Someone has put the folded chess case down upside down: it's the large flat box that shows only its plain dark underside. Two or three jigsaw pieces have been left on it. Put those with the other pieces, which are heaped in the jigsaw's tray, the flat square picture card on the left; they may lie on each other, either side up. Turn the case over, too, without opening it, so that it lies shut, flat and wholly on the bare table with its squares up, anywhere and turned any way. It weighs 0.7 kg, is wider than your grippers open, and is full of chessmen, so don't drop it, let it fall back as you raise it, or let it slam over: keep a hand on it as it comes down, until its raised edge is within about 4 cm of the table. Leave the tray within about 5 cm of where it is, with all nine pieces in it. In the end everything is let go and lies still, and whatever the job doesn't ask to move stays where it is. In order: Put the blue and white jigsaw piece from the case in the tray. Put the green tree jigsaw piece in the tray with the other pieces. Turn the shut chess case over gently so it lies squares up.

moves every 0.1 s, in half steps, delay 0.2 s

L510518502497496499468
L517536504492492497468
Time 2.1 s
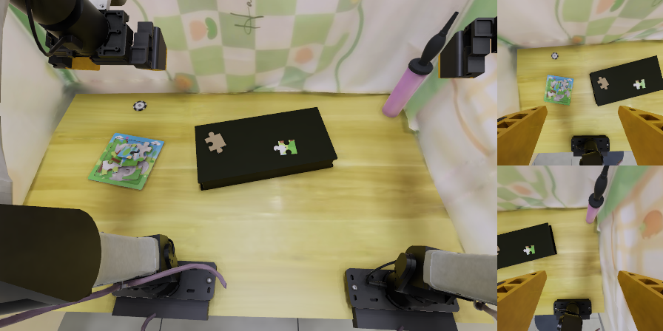C559 R585564332502590544600500494094 L447565339506590544600497494086

L527554508490484496485
L533562510490480496500
L527550508492480497500
L525550507490476498500
L528556510490474498500
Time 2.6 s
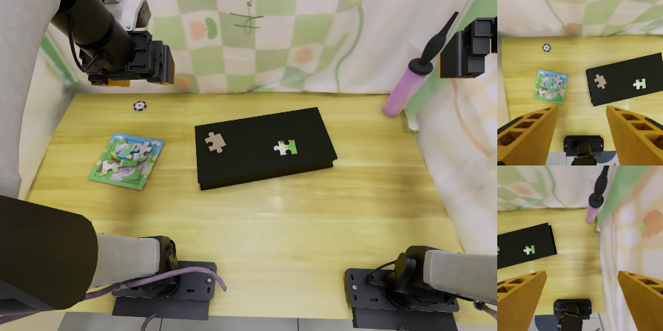C559 R585564332502590544600500494094 L453577340506593536600493499063

L525554509490478498500
L526560511488476497500
L528564514488474497500
L527562512488476497500
L528566510488476497500
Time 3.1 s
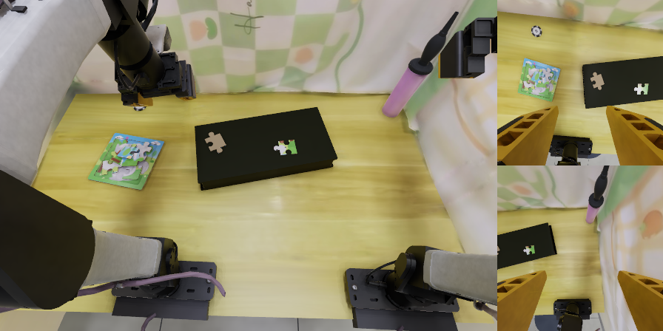C559 R585564332502590544600500494094 L459588342505595530599492512063

L533566512488474497500
L533566510488476497500
L533570510486474497500
L533568510488474497500
L533564510488476497500
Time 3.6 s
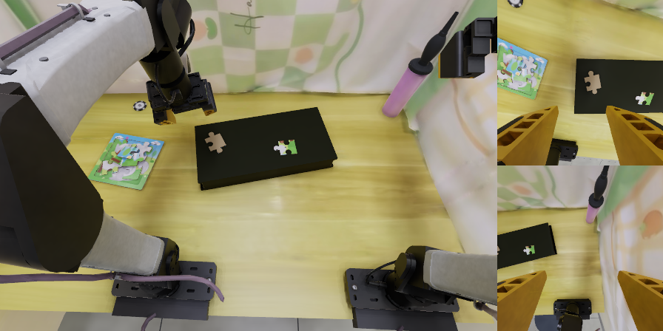C559 R585564332502590544600500494094 L467604343504598519596491527063

L522544506490482498500
L518536507493484499500
L519532509497486497500
L520534507495488498500
L519532503493490499500
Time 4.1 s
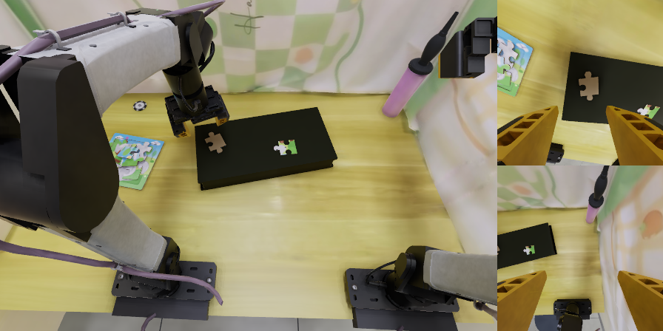C559 R585564332502590544600500494094 L470613345504599514593491536063

L519526503495492498500
L518522506497492497500
L517520504497494497500
L517520504497494497500
L517520504497496497500
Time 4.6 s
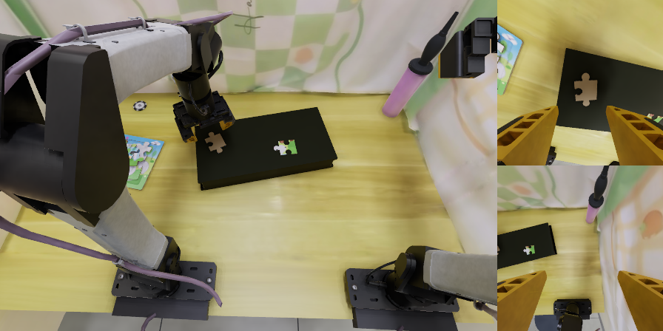C559 R585564332502590544600500494094 L472618345503599510591493542063

L514518503
L512512502
L511508500
L512506502
L512506502
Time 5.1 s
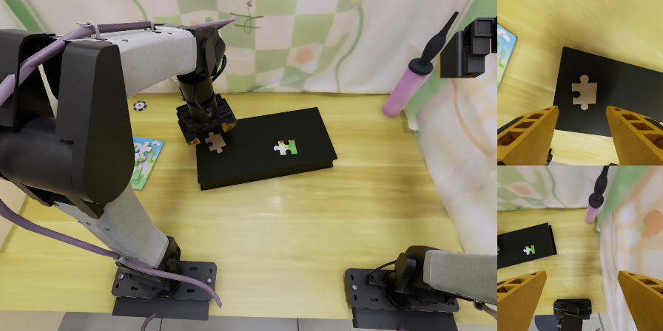C559 R585564332502590544600500494094 L473620345503600509590493543063

L511506500
L509504501
L509504501
L510504502
L510504502
L510504502
L510504502
L510504502
L507502501
L505500502
L503500501
hold
L505506502
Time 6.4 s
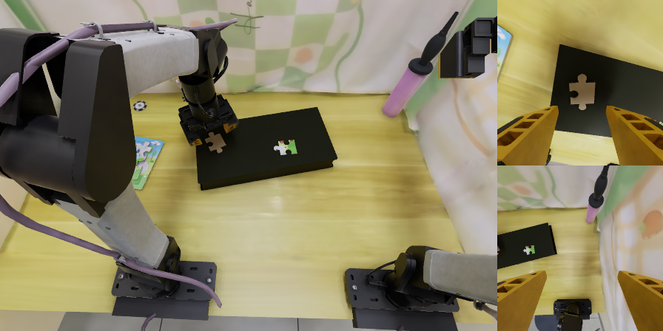C559 R585564332502590544600500494094 L474620345504600508590493543063

L508510503497500499500
L509516501494500500500
L507518501494500500500
L509512505496500502500
L509508507498500501500
L508506508498500501500
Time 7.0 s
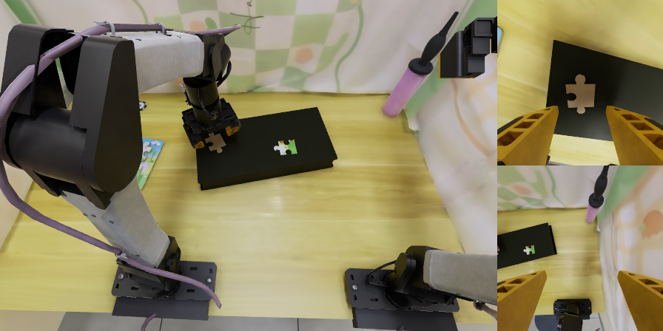C559 R585564332502590544600500494094 L475624345503600504590495543063

L504506509498498501500
L502506510498498501500
L502506510498500501500
L502504510498500501500
L502502510
